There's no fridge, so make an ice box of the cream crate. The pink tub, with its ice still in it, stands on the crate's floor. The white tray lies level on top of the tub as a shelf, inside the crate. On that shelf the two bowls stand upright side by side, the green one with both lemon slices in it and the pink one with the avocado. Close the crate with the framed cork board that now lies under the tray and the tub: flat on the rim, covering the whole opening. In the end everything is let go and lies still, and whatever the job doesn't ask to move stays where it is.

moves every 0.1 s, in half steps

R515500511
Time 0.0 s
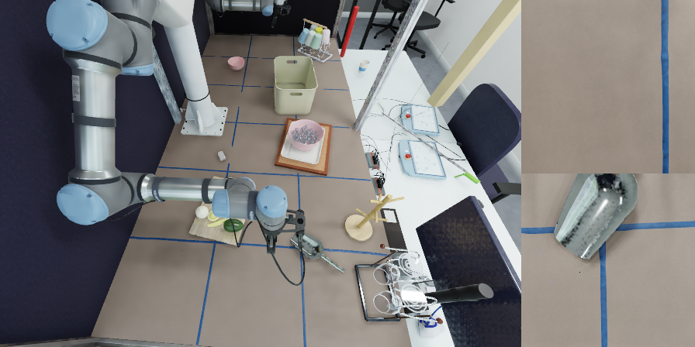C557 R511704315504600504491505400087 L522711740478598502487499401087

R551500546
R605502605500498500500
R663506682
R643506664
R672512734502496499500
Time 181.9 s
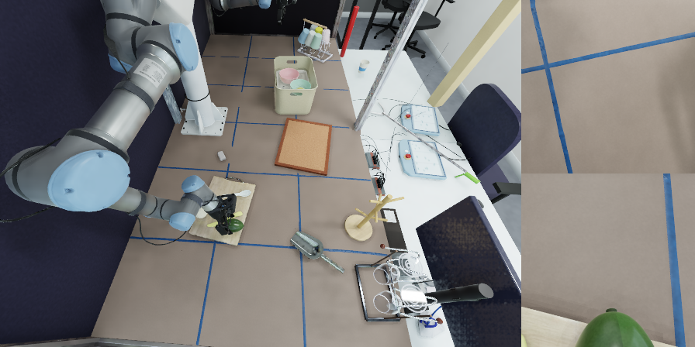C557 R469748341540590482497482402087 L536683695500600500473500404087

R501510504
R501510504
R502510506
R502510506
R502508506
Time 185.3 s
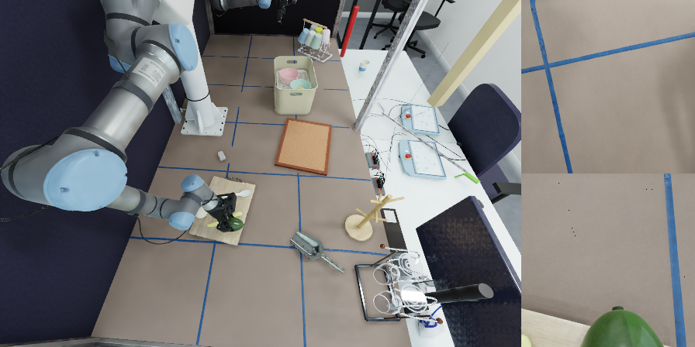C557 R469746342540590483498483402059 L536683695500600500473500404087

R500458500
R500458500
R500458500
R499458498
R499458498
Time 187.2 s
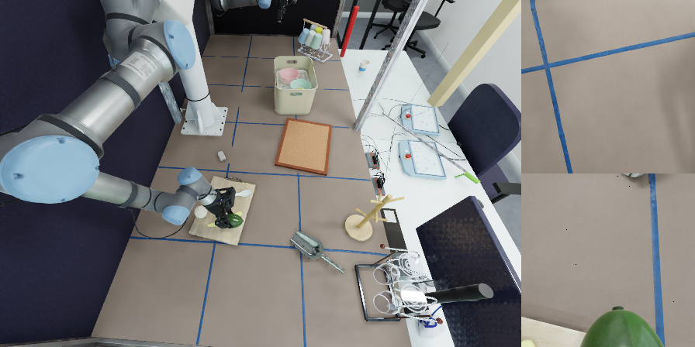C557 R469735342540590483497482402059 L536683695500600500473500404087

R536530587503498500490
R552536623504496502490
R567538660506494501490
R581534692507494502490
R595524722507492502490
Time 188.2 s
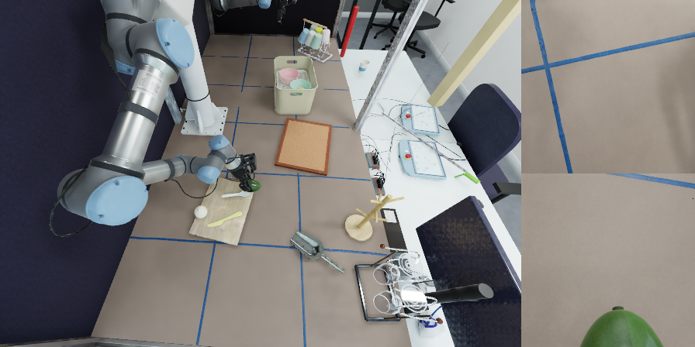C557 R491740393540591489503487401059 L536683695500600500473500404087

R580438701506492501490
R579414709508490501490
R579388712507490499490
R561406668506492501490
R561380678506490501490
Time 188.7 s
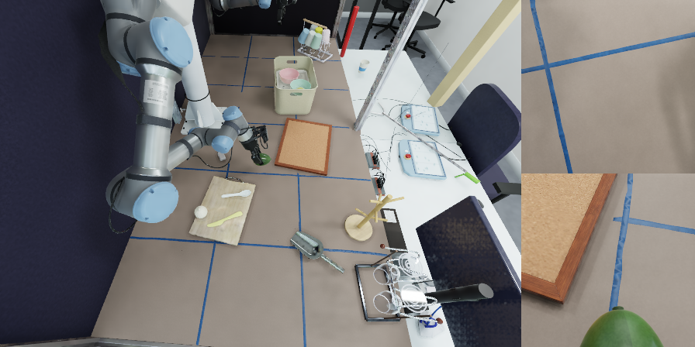C557 R503728425540592494508490401059 L536683695500600500473500404087

R558358680507490499490
R554328688507488499490
R541358647507490499490
R532344639507490499490
R523334629506488498490
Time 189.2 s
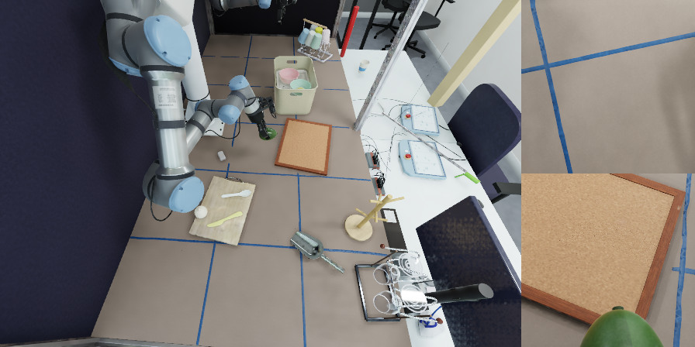C557 R510706449540592499513493401059 L536683695500600500473500404087

R517320624506488498490
R509310615506488498490
R500314601506488498490
R492326582506488498490
R488344564506490498490
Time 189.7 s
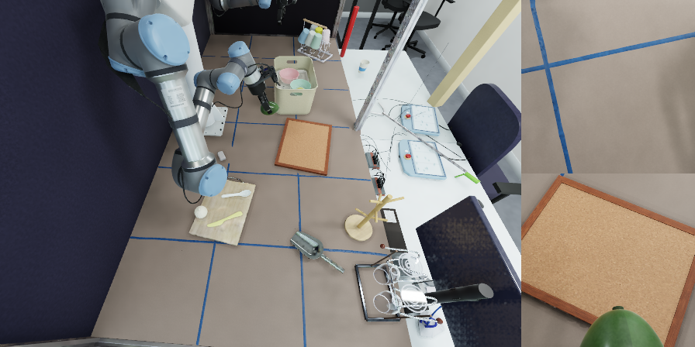C557 R511680465540591504519496402059 L536683695500600500473500404087

R485368548506492498490
R487394534504492499490
R489424525503494497490
R493450516
R496470511
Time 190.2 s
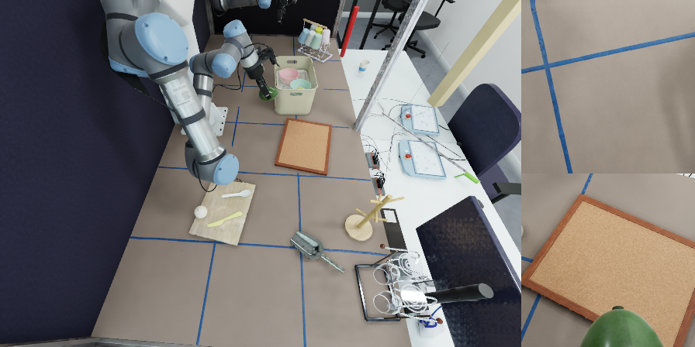C557 R509665470541591507522497403059 L536683695500600500473500404087

R499484506
R501490504
R501494502
R501496502
hold
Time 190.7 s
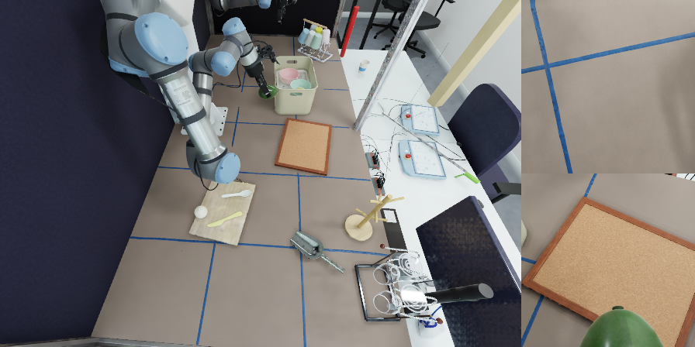C557 R509663471541591507523497403059 L536683695500600500473500404087

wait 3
R502502506
R512508521
R527518545501498502490
R542532577
R559544609504494502490
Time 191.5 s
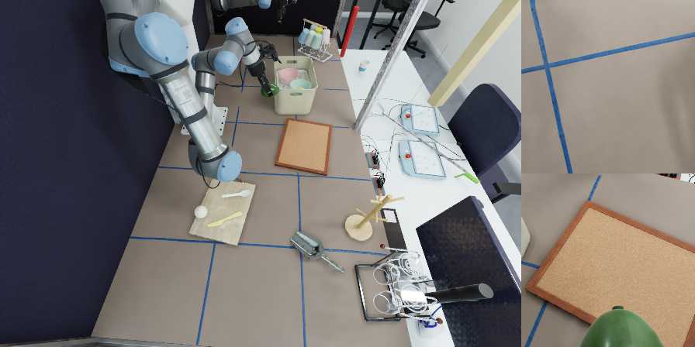C557 R512665476542591508523498403059 L536683695500600500473500404087

R573556642504492502490
R584566671504490502490
R593572698506488501490
R598578720507488502490
R602580737507488502490
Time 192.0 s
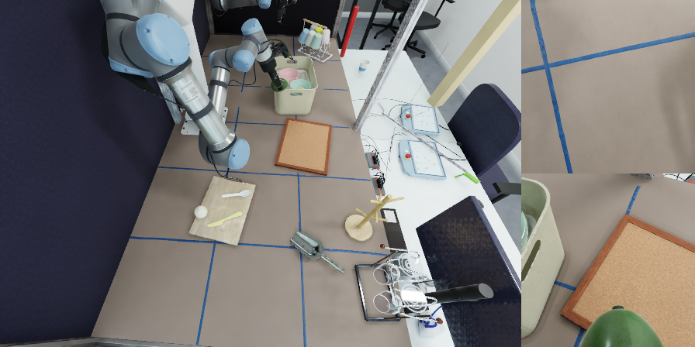C557 R526674501541590512528500404059 L536683695500600500473500404087

R577562688506490501490
R574562696506490501490
R572562707506488501490
R575564729507488502490
R574566747507486502490
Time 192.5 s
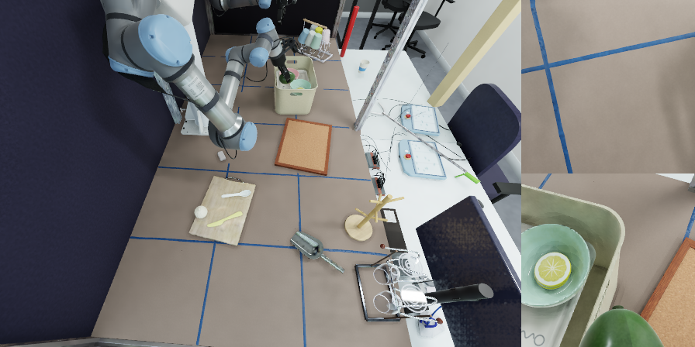C557 R538684533540590518533504406059 L536683695500600500473500404087

R554550694507490502490
R547546695507488502490
R540544693507488502490
R536542704507488502490
R531538708507488502490
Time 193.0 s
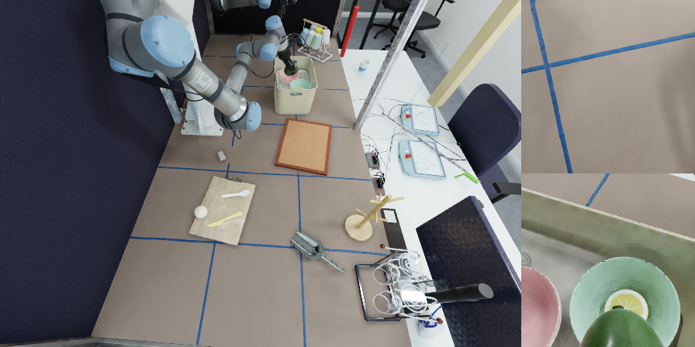C557 R547691563538590523539507408059 L536683695500600500473500404087

R523534701507488502490
R516528686507488502490
R508522667506488501490
R503516645506490501490
R497512622506492501490
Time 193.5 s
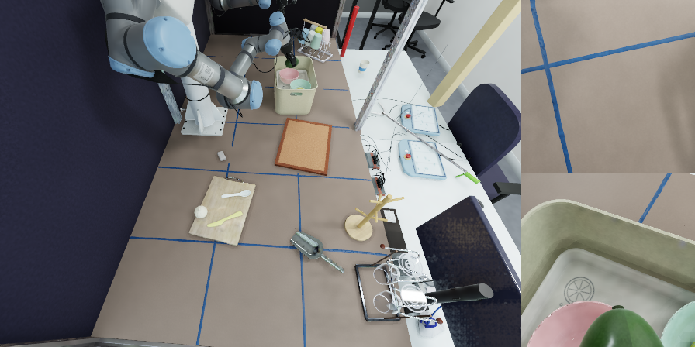C557 R550695590536589528544510411059 L536683695500600500473500404087

R495508595506494501490
R495506569
R493504545
R493504526
R494502515
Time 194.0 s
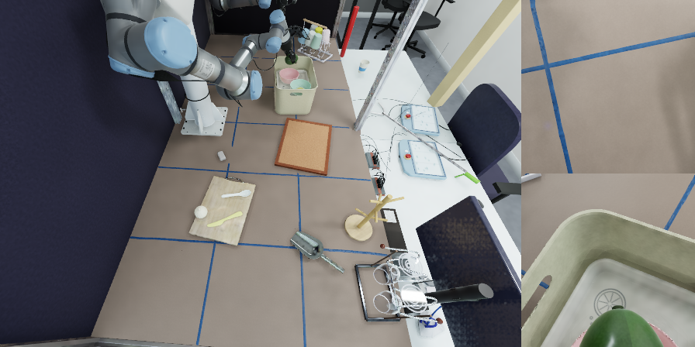C557 R550695600536588531546512412059 L536683695500600500473500404087

R495502509
R495502507
R495502504
R495502504
hold
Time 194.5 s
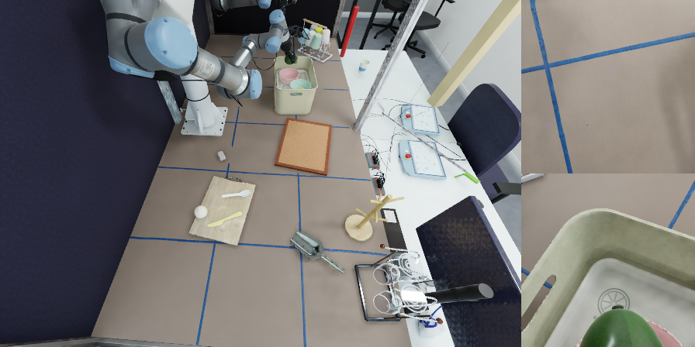C557 R550696601535588531546512412059 L536683695500600500473500404087

hold
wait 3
R502512499
R502524499
R502536499
R500538497
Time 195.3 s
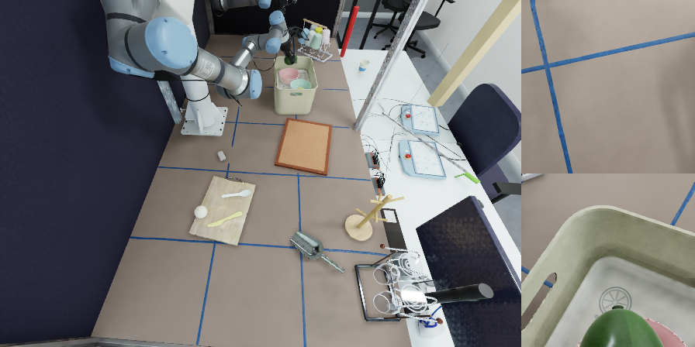C557 R549697601535588531546513412059 L536683695500600500473500404087

R500544497
R501548494
R501554494
R501550494
R501552494
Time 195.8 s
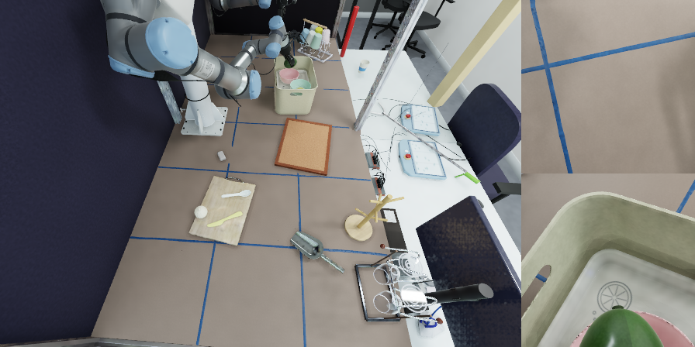C557 R549703601535588531546513412059 L536683695500600500473500404087

R501552494
R501552494
R501550494
R501548494
R501544494
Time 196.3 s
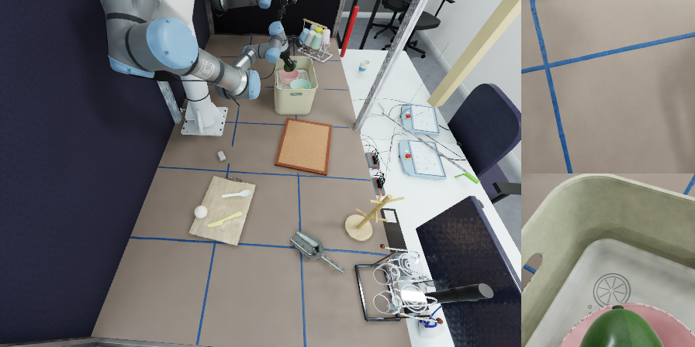C557 R549710601535588531546513412059 L536683695500600500473500404087

R502540496
R502536496
R502532496
R502528499
R500522500
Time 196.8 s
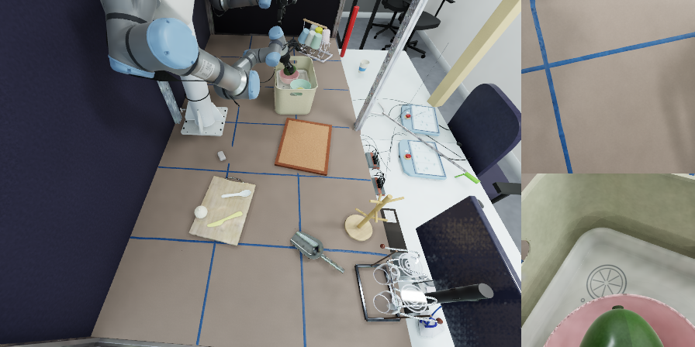C557 R549715600535588531546512412059 L536683695500600500473500404087

R500518500
R500516500
R500516500
R500514500
R500514500
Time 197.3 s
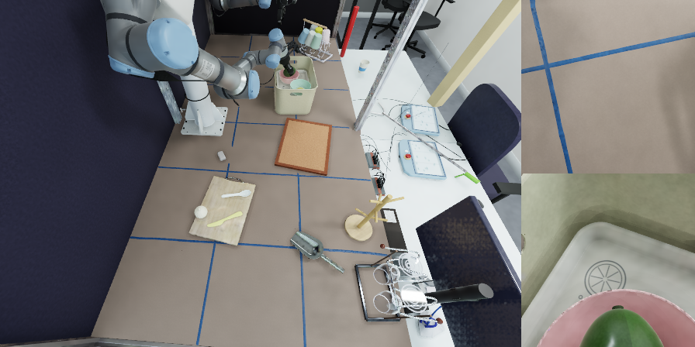C557 R549718600535588531546512412059 L536683695500600500473500404087

R500512500
R500512500
R500510500
R501510502
R501508502
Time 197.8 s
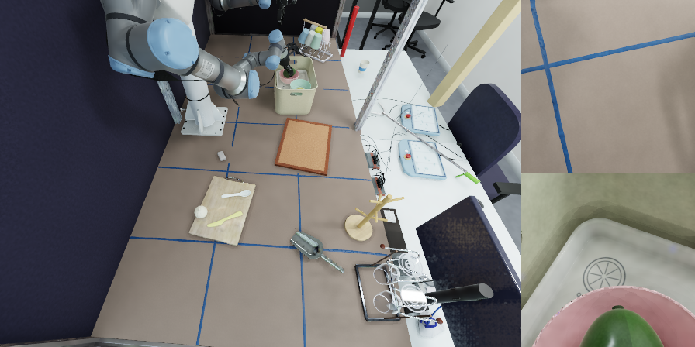C557 R549719600535588531546512412059 L536683695500600500473500404087

R501508502
R500508500
R500508500
R500508500
R500508500
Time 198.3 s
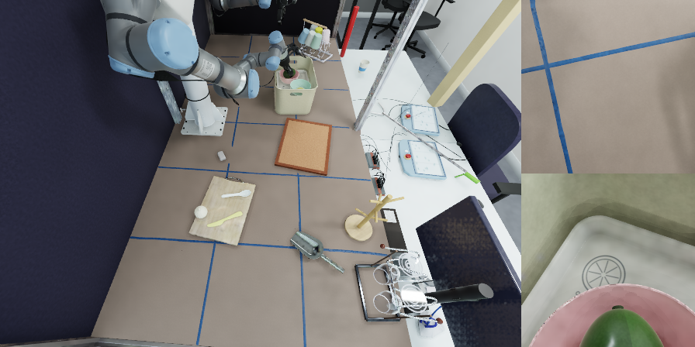C557 R549721600535588531546512412059 L536683695500600500473500404087

R500508500
R500508500
R500506500
R500504500
hold
